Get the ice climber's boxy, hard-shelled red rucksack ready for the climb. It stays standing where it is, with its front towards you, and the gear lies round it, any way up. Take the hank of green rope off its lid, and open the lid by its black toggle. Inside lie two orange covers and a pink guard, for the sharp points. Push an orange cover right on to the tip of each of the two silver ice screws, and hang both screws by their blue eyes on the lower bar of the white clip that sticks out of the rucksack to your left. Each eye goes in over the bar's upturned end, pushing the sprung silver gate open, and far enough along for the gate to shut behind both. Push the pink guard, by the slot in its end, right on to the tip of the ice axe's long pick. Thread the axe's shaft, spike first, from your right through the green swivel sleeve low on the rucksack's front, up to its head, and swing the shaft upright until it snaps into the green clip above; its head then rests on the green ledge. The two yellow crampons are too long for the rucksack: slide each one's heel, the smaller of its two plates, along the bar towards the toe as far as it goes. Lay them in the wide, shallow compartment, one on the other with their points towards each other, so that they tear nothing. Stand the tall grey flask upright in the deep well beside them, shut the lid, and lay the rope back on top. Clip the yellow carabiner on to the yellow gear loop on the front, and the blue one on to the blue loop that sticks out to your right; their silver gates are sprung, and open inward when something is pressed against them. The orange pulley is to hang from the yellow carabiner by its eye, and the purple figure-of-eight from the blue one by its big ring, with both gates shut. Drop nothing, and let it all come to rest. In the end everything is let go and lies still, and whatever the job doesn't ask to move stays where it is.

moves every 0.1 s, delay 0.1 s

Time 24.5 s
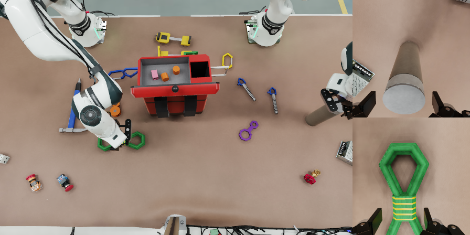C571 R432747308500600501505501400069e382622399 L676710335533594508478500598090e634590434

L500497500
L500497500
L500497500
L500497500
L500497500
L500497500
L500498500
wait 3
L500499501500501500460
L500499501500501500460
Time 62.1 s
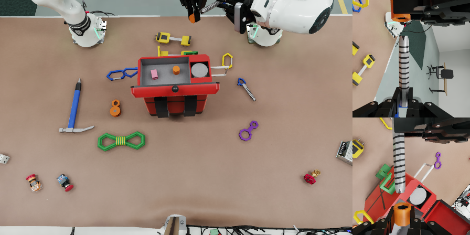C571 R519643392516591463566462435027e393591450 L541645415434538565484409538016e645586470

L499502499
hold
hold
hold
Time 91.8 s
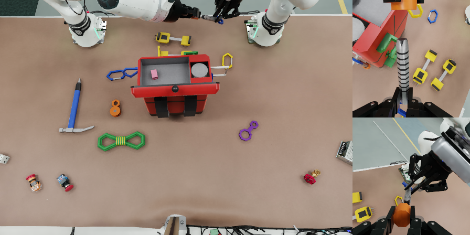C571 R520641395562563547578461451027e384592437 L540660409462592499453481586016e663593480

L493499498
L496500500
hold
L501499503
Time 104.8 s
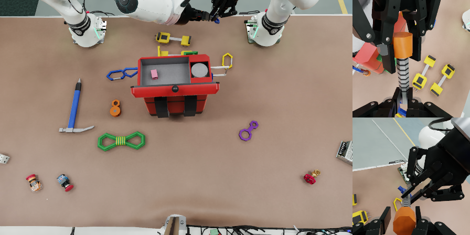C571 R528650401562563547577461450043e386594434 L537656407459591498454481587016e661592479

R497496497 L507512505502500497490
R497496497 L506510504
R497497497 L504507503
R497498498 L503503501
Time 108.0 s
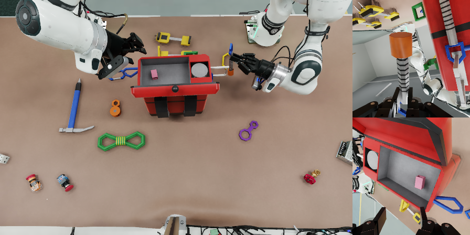C571 R466655358543585531415549483058e377590441 L563696386406487532472477407016e618601416

R435530472512541524500 L505538455524469516490
R435531472511542523500 L498531458518476512490
R435532472510542523500 L492524462513483509490
R436533472509543523500 L494515475508491504490
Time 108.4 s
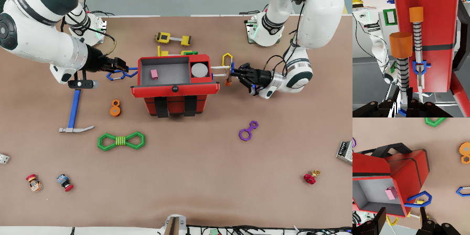C571 R451661350538588528408533523058e376590440 L563703374405470502500493400016e615612403

R437534473509543522500 L497509486505497502490
R454525482505530516500 L502507494503499500490
R471517491502516511500 L504507497503499500490
R485511497499507507500 L504508498503499499490
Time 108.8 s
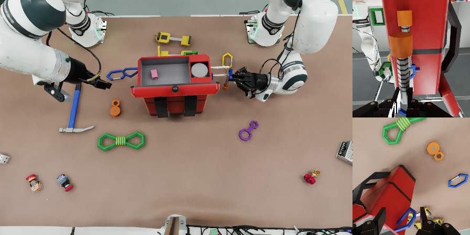C571 R435669343533591524421513560058e374590439 L561704369406467497504496400016e614616400

R491507499498503506500 L503508499503499499490
R492507499498501506500 L502508500
R492506500498500505500 L501508501
R494505501498500504500 L501506501
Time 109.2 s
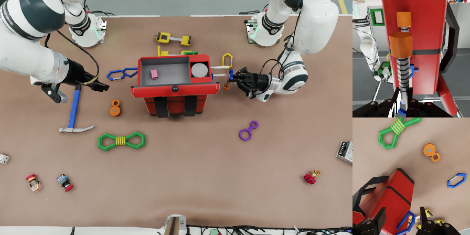C571 R433670343531592523422511562058e374590440 L561705369406467496505499400016e615616400

R496504501499500503500 L500503501
R497502501
R498501500
hold
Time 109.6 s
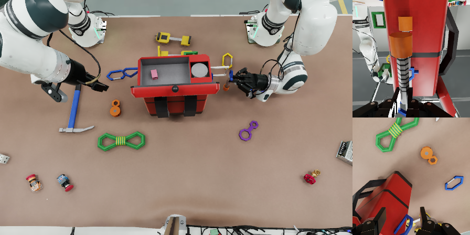C571 R433671343529593522422509562058e374590440 L562706369406468495505499400016e614617399

hold
hold
hold
hold
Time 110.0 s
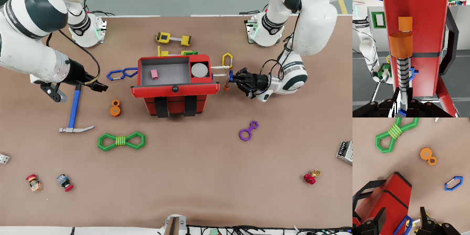C571 R432671343529593522422509562058e374590441 L562706369406468495505499400016e614617399

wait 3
L496499500
L492499500
L488499500
L487500500499501499490
L488501500
L489501500
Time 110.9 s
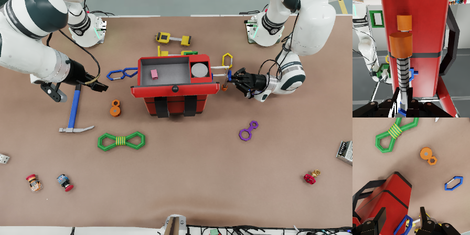C571 R432671343529593522422509562058e374590441 L559706369406467495506499400016e614617399

L490500500
L490500500
L489500500
L491500500
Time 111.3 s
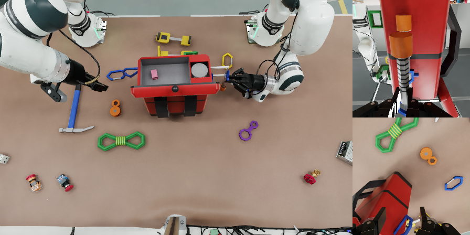C571 R432671343529593522422509562058e374590440 L557706369406467495506498400016e613617400

L494500501
L496500501
L496501501
L496501501
L496501501
L497500501
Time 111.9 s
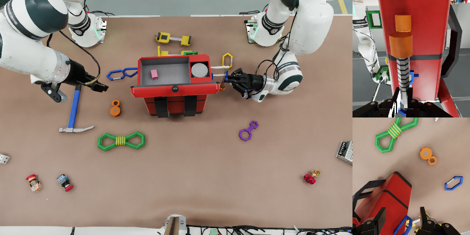C571 R432671343529593522422509562058e374590440 L556706369406467496505498400016e613616400

L497500501
hold
hold
hold
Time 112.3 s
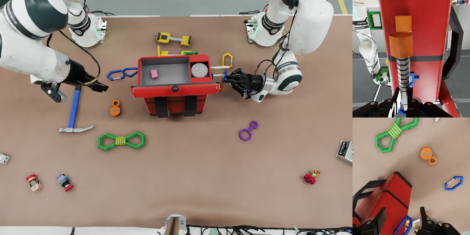C571 R432671343529593522422509562058e374590440 L555706369405468496504498400016e612616401

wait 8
L497500499500500498490
L493500499500500496490
L490501499501501494490
L488500500501501494490
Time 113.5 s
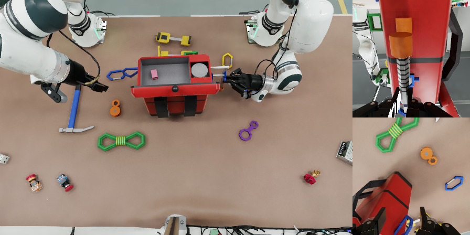C571 R432671343529593522422509562058e374590440 L554707369404471496505499400016e612614402

L488502500501501495490
L490505500500500496490
L492507500500500499490
L494508500500500501490
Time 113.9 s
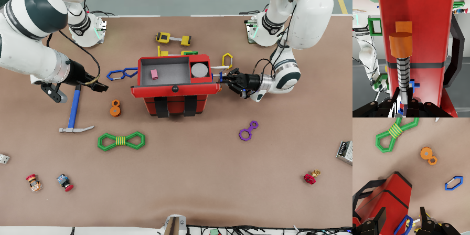C571 R432671343529593522422509562058e374590440 L551707369403475496504499400016e611612404

L496507500
L497507500
L498507499
L499508499
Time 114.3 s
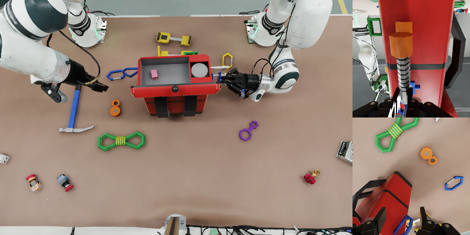C571 R432671343529593522422509562058e374590440 L550707369403475496504499400016e611612404

L499507499500500501530
L500505499499501501530
L500502498499501501530
L501500497498501501520
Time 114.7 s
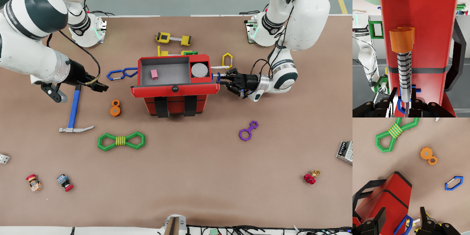C571 R432671343529593522422509562058e374590440 L549709369403475496504500400038e610614403

L501500498499500501507
hold
L502500501
L502500501
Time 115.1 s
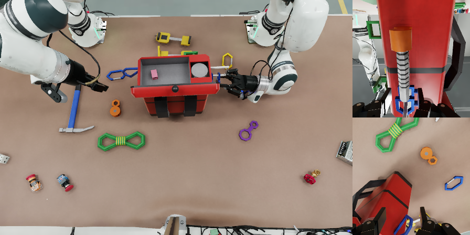C571 R432671343529593522422509562058e374590440 L549709368404474496504499400046e610615403

hold
hold
hold
L500499502
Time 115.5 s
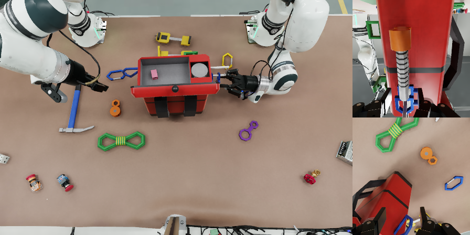C571 R432671343529593522422509562058e374590440 L550709368404474496505499400046e610615402

R497502499501507502500 L513499503
R494504499502515505500 L526499503
R486512498505528510500 L538500505
R477519496506538513500 L546500506
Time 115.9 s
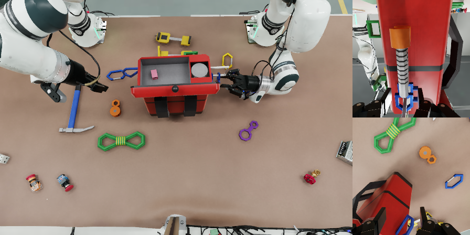C571 R432671343528593522429505570058e374590440 L554709368404473496505499400046e612615402

R465530495506544515500 L536489517500502499491
R455536495505546516500 L523477529500502499491
R446543495505548516500 L510457548500504499492
R440546496504549516500 L503438563501506498500
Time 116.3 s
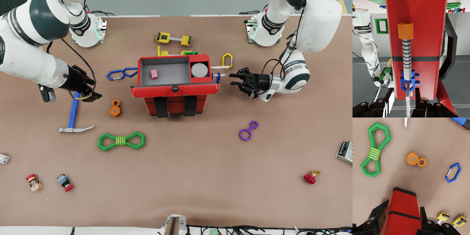C571 R423681339524595519466490594058e373590440 L564707372404473497503500400037e618611404

R435549497503549515500 L498422573501510496500
R432551498502549515500 L495415577502512494500
R430554499502549515500 L489412577503519492500
R430555499501549514500 L485411577504524491500
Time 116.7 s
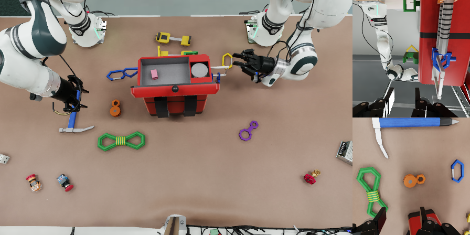C571 R404697337518597514516483597058e371590439 L563687391404475509490501401037e626596424

R432557498501549513500 L478417570504532487500
R434559496500549512500 L472424564503537483500
R438559495500550511500 L466439551500541478500
R442560495500550510500 L463452539498543475500
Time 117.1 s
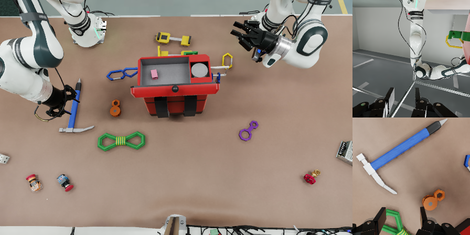C571 R385713335511599508563487577058e368591436 L557662411411483542456509410037e637585453

R448557495499549509500 L461467523495543472500
R453554495498549508500 L460476511493543471500
R462546497497547507500 L459484501490542470500
R469540498497545507500 L459490493488541469500
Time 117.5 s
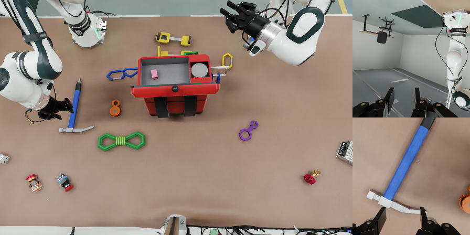C571 R370730333506600505593493537058e366594429 L546651419435508576426518435037e634585456

R480532500497538507500 L457496485485540468500
R489525499496535505500e572512489 L455499479482538468500
R494516498495528504500e566510495 L453502473477536469500
R493510497495522504500e555509498 L452503469473533471500
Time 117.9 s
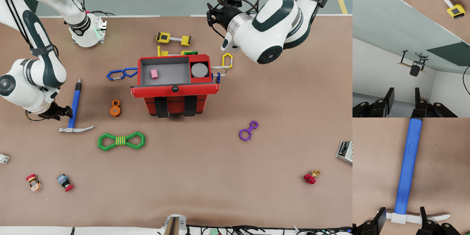C571 R366738334503600505599496515058e372597424 L536649419470533589414531459037e622587445

R491505496495516504500e544507501 L451504464468530473500
R492501497496510503500 L450504461464528475500
R493501499497506501500 L447505458460525479500
R493500500497504500500 L444506456458523482500
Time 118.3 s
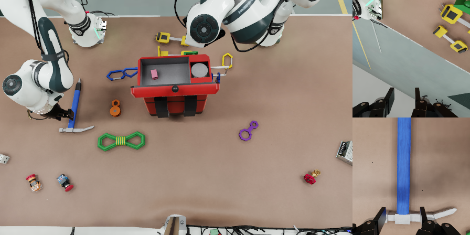C571 R366740333500600502600500503058e385599423 L523651412510563577413543476037e602596434

R493499500497504499500e514502503 L442508454456521487500
R495499501498503499500e517503503 L440510454454519490500
R497500502 L438512453452516496500
R500502504 L437513454452515501500
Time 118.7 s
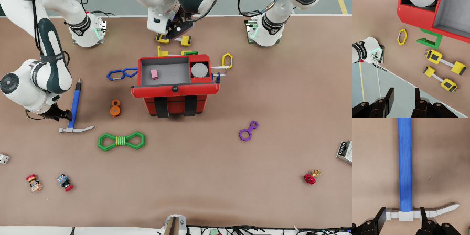C571 R364739332500600500600500499058e388600423 L507656398536588532413544477037e581609432

R501503504 L438515452452515508500
R500501503e515505501 L441514450452516512500
Re517505502 L450515450456515514500
L461516454460513515500
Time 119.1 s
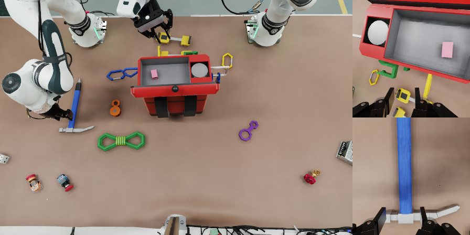C571 R364740333500600500600500499058e390601423 L488663385529595487407525474037e574613439

L477517463469509514500
R502501499 L487517471476507513500
Re511505499 L498508484485504509500
Re510504500 L502499494491502506500
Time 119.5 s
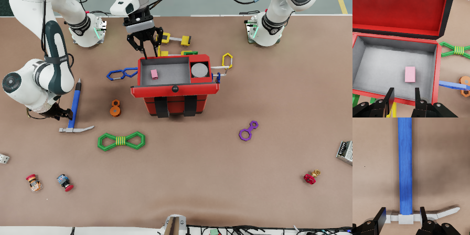C571 R364740333500600500600500499058e394602424 L477672371514588455402505480037e579606444

R499499498 L503490501494501505500
R500500498 L500486503495501504500
L499486503496500504500
L498487503496500504500
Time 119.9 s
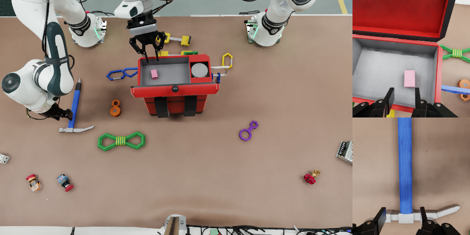C571 R364740333500600500600500500058e396603424 L478672371512588454402503481037e582603445

L498489503496500503500
L500493502497500502500
L500497501
hold
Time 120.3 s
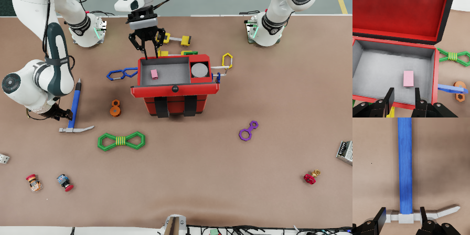C571 R364740333500600500600500499058e396603423 L478669372509586451402500481037e584602446

L500502498
L499502498
hold
L498500500
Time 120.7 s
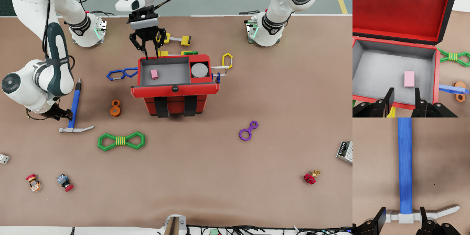C571 R364740333500600500600500500058e396603423 L478670372509586451402500481037e584601446

L498500500
L498500500
L498500500
L498500500
R500513500 L498509495
R500526500 L498518491
R499537500 L499526487
R496543499 L500530485
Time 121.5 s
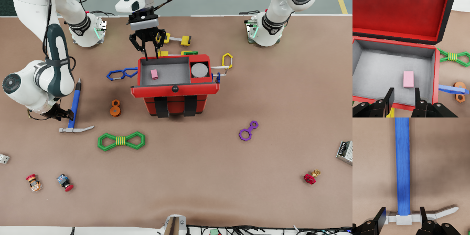C571 R365742333502600500600498499058e397604422 L478671371509586450402500481037e584602446

R494538497e516526478 L501527486
R495529495e514522482 L501523486
R496519493 L502519488
R498513493 L502516489
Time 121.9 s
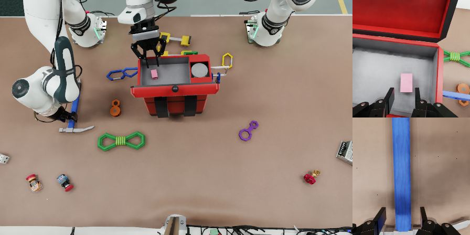C571 R364753334501600501600499499058e401610417 L478679367509586451402500481037e582603444

R500510494 L502514490
R500508495 L502511492
R499507496 L501510492
R498507496 L501510492
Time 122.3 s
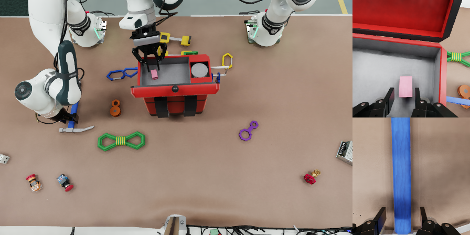C571 R364754334500600501600500500058e403612416 L478682365509586451402500481037e582604444

R498508496e502506495 L501511492
R498507496e503506495 L501511492
R497507496 L501510493
R497506497 L501508494
